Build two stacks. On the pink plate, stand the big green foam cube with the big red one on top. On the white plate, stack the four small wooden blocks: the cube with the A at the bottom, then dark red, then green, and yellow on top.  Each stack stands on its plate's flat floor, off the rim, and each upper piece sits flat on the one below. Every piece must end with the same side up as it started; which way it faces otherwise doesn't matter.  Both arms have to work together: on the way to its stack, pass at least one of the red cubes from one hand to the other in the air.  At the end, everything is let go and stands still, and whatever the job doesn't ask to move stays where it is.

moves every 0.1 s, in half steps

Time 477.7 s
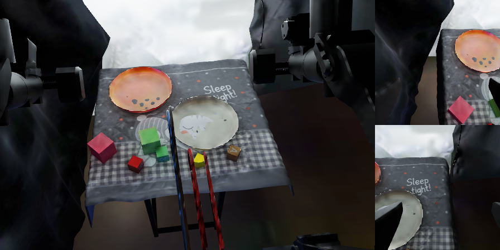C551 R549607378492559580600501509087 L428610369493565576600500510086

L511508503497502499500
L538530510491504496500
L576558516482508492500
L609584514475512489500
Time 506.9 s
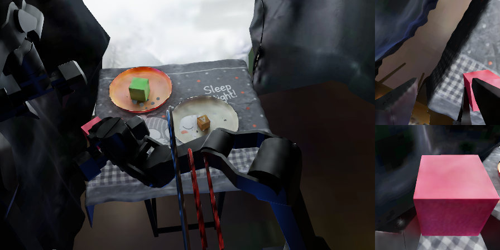C551 R441656367435537566572501570043 L422632367491599511581501558052

R513500587500506500490
R536494664500514500490
R567494713502518499490
R594496721502516499490
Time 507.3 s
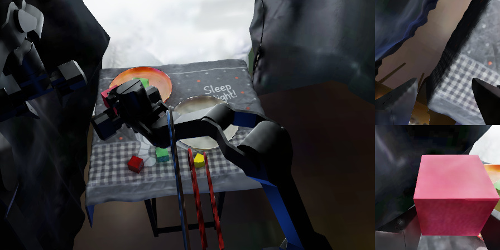C551 R451656400442537573578501562043 L422632367491599511581501558052

R599498690500514500490
R574498621500508500490
R530498548
R501502506
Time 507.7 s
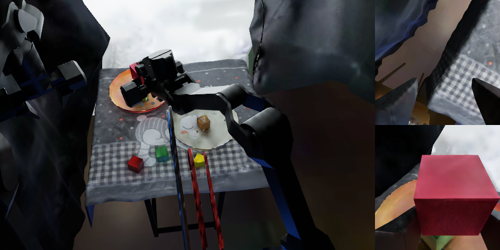C551 R463656421446537576581500558043 L422632367491599511581501558052

R495500496
hold
hold
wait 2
R492504507
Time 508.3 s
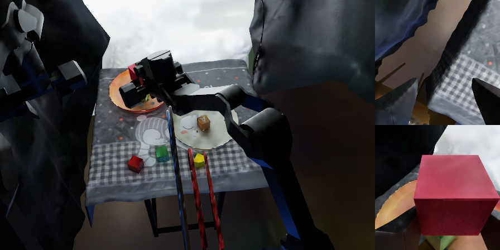C551 R463656421445537575581500559043 L422632367491599511581501558052

R484512509
R485520511
R488524507
R492518507
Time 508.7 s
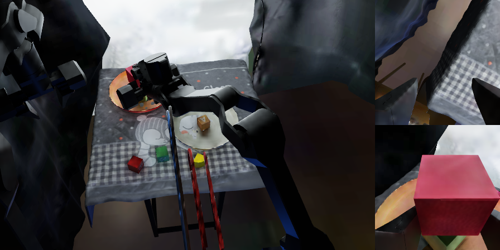C551 R460660422445537575581500559043 L422632367491599511581501558052

R497514502
R499510503
R500508500
R500506500500500500527
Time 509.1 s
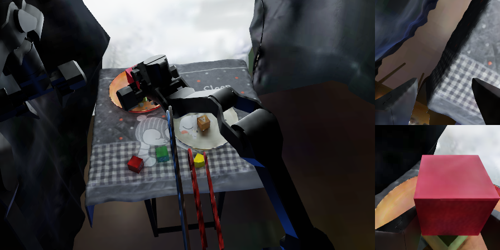C551 R460661423445537575581500559047 L422632367491599511581501558052

R500502500500500500527
R500502500500500500519
hold
R512482484
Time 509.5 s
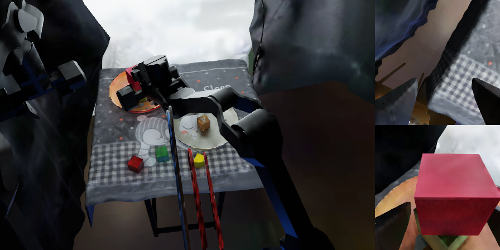C551 R460661422445537575581500559070 L422632367491599511581501558052

R523462471
R524448454492490493500
R523442443484482488500
R516456443482480485481
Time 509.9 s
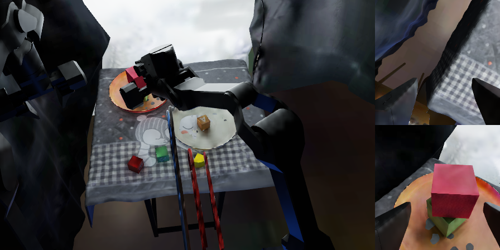C551 R465651413442544568576501565063 L422632367491599511581501558052

R508466449485482486481
R502486471491488492495
R501494490497496499507
hold
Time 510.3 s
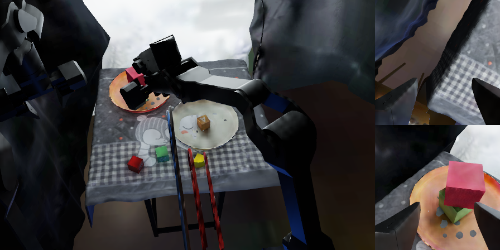C551 R465647408439550561571501570051 L422632367491599511581501558052

hold
hold
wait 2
R493512472496494493500
R483542394483478478500
